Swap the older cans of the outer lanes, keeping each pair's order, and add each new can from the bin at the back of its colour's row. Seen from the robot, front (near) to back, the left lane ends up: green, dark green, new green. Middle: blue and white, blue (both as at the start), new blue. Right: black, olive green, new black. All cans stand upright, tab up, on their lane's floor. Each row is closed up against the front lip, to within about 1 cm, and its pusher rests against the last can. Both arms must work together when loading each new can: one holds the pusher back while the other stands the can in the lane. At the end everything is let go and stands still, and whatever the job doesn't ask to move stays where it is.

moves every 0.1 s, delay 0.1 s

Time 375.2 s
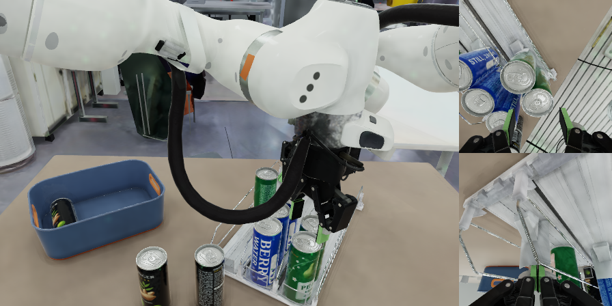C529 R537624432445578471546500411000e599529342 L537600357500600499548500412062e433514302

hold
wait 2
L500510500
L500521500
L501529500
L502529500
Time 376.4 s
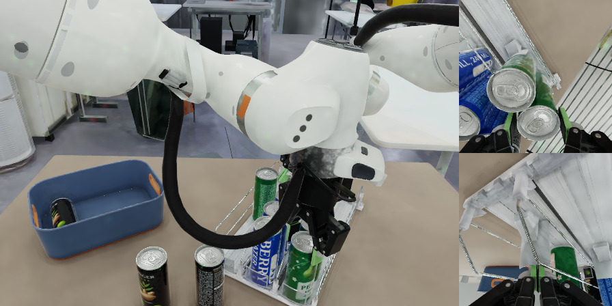C529 R537624432445578471546500411000e599529342 L537612356500600500549500413056e434515302

L500500500500500500472
L500494500500500500472
L500488500500500500472
L500470500
L501456500
L501448500
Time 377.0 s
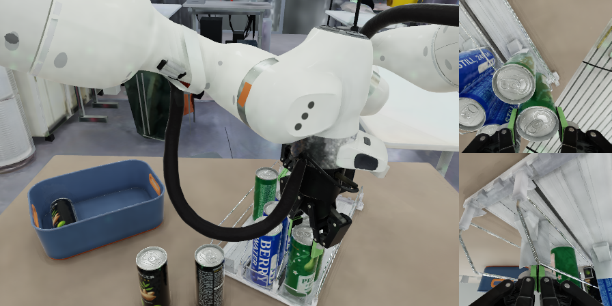C529 R537624432445578471546500411000e599529342 L537602356500600500549500413053e433514302

L501449500
L501451501
L501450501
L501461501
L502472501
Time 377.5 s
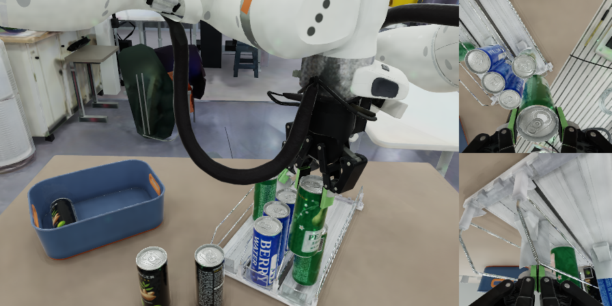C529 R537624432445578471546500411000e599529342 L537580356500600500549500413053e431513300

L502490501
L502497500
hold
hold
hold
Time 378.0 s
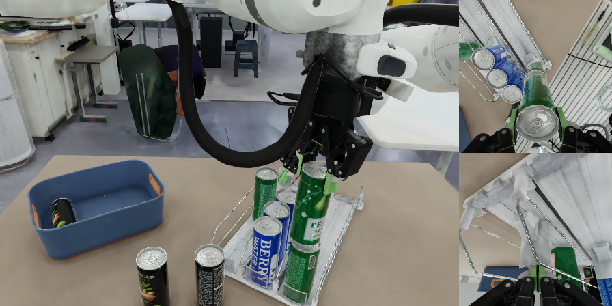C529 R537624432445578471546500411000e599529342 L537575356499600500549500413052e432513300

hold
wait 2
L492496506
L485492511500500499490
L474490517
L470493518501500498490
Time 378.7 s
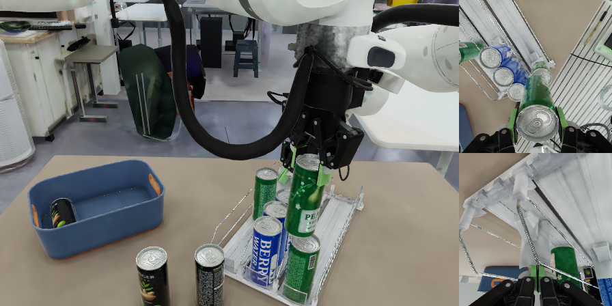C529 R537624432445578471546500411000e599529342 L534573360500600500549500413053e430512300

L469496519
L481498512
L481500512501501499490
L477502515
L467503522501500498490
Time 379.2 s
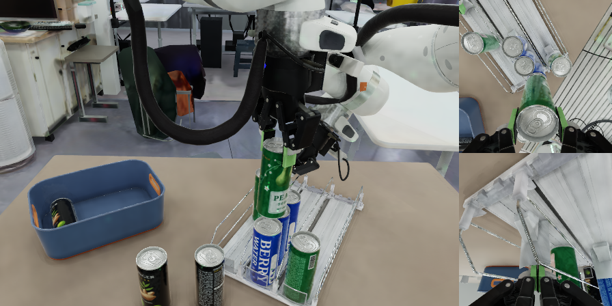C529 R537624432445578471546500411000e599529342 L520571369502600502548500413053e422510298

L476500515
L482508510
L481517512501500499490
L476519517
L484524510
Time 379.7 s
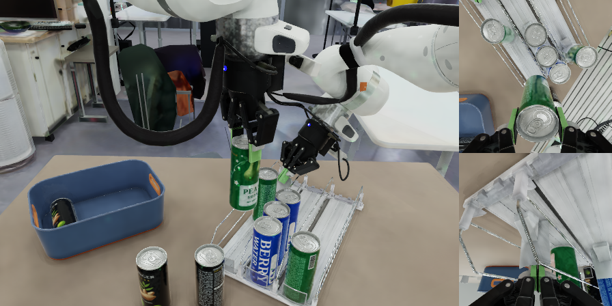C529 R537624432445578471546500411000e599529342 L508577378504600502549500413053e417508296

L496530501
L500540500
L498525502
L498521500
L499525499
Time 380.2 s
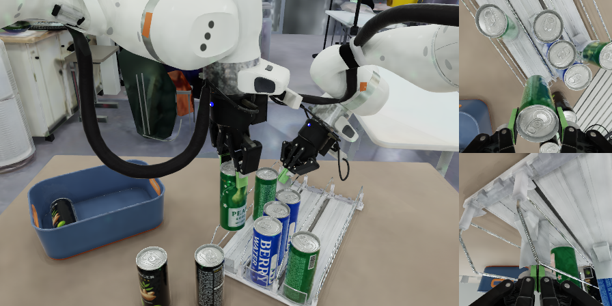C529 R537624432445578471546500411000e599529342 L506589379505600502549500413053e416508296

L499538499
L501528500
L500518499
L498515497
L498519496
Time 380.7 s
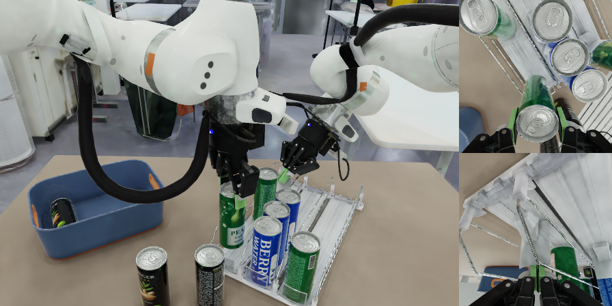C529 R537624432445578471546500411000e599529342 L506602378504600502549500413053e417508297

L499517497
L500508498
L500507498
L500507498
L499509498
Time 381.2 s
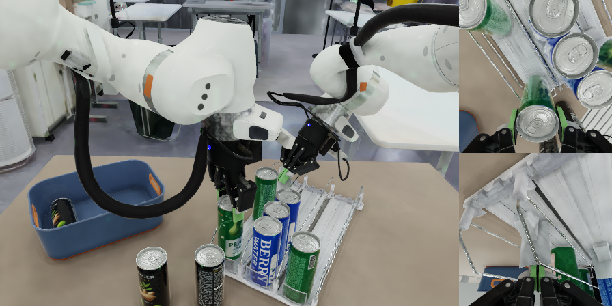C529 R537624432445578471546500411000e599529342 L505608377505600502549500413053e418508298

L499508498
L500507498
L500506499
L500505499
L500503500500500500514
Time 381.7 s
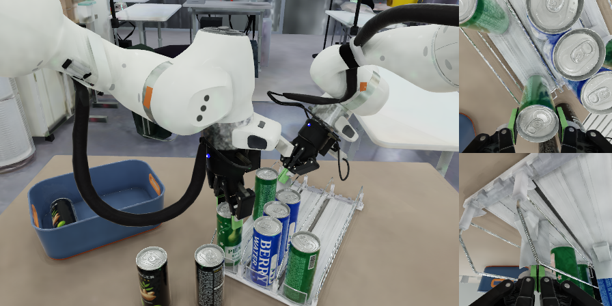C529 R537624432445578471546500411000e599529342 L505612377505600502549500413053e418509298

L500502499500500500509
L500502499500500500509
L500502499
L500503499
L500503499
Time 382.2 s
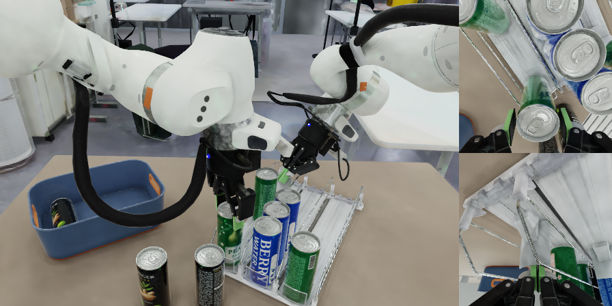C529 R537624432445578471546500411000e599529342 L505612377505600502549500413061e418509298

hold
hold
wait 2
L500493500
L500485500
L503471497500501500500
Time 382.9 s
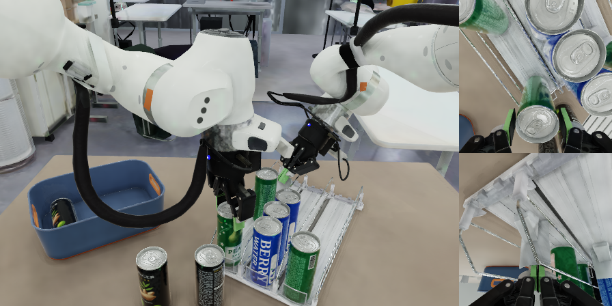C529 R537624432445578471546500411000e599529342 L505610377505600503549500413061e418509298

L507463494500502500500
L518471487500505501500
L525483483499507502500
L526494485499506502500
L525497487499506502500
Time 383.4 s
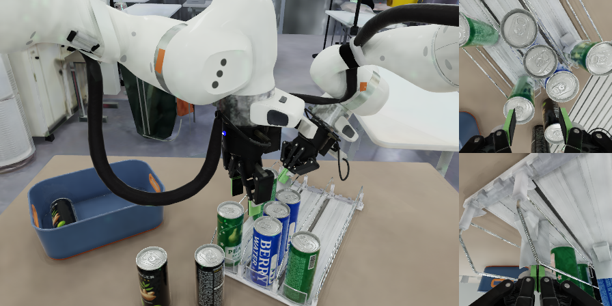C529 R537624432445578471546500411000e599529342 L515598370504600502541500409061e419509296

L526499485500506502500
L531502480500507502500
L528503484500506502500
L522502489499505502500
L517500491499504502500
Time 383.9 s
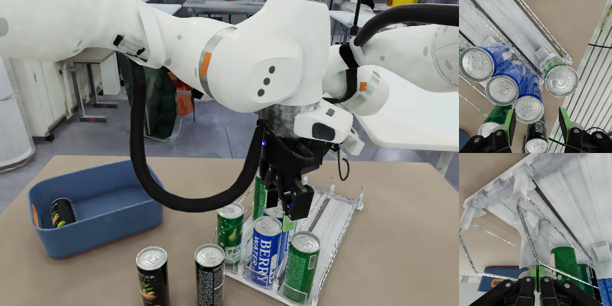C529 R537624432445578471546500411000e599529342 L527599363502600501532500405061e426511299

L514500491500503502500
L511500493500503501500
L508500496
L506500497
L506500497500501501500
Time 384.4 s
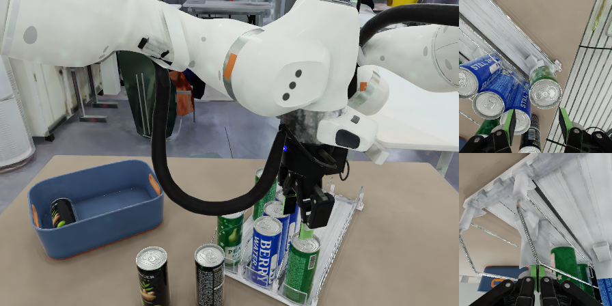C529 R537624432445578471546500411000e599529342 L533599359501600500527500404061e430512300

L507500495
L507500497500502501500
L506501497
L504500498
L502500499
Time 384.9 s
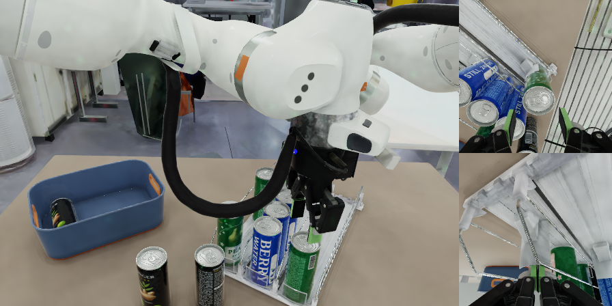C529 R537624432445578471546500411000e599529342 L537600357500600500525500403061e432513301

hold
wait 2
L500509500
L501520500
L502529500
L502529500
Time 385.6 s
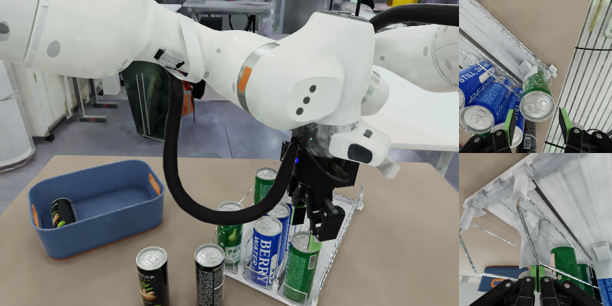C529 R537624432445578471546500411000e599529342 L537605357500600499525500403061e433514301

L500517500
L499509500
L499502501500501500463
L499501500500501500463
L500500500500500500466
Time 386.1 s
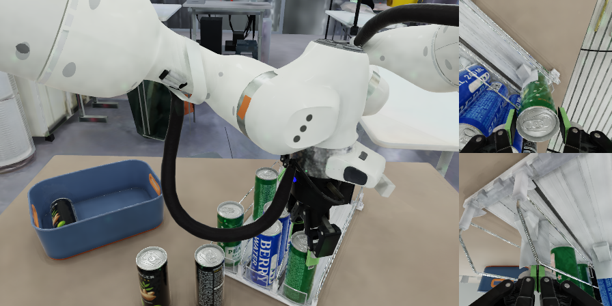C529 R537624432445578471546500411000e599529342 L537612357500600499524500403052e435515302

L500500500500500500473
L500494500500500500473
L500488500500500500473
L500470500
L500456500
L500447501
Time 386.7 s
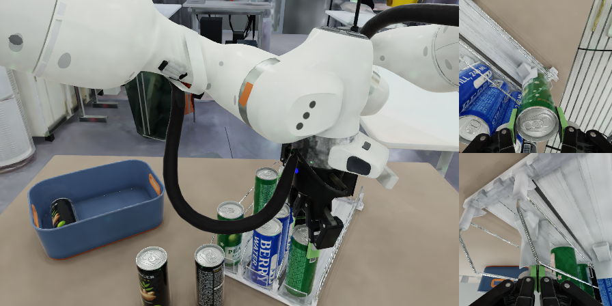C529 R537624432445578471546500411000e599529342 L537602356499600499524500403052e434514302

L500448501
L501450502
L499451499
L500461499
L500473499
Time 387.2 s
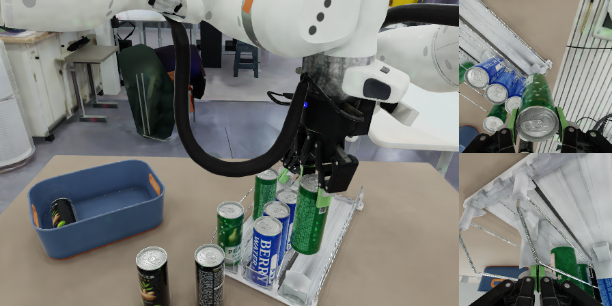C529 R537624432445578471546500411000e599529342 L537580357500600500524500403052e432513300

L500489500
L501497500
hold
hold
L500498500
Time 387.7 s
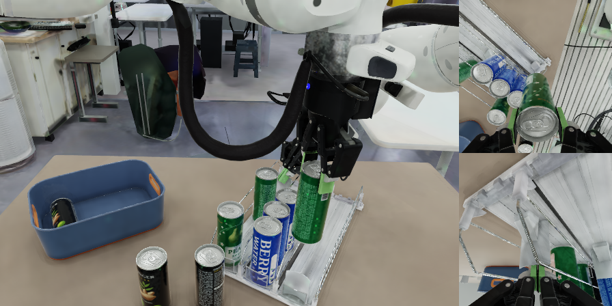C529 R537624432445578471546500411000e599529342 L537576357499600499524500403052e432513301

L500498500
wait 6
L495493506
L491486512501499500490
L484484522501497499490
L481487527500497500490
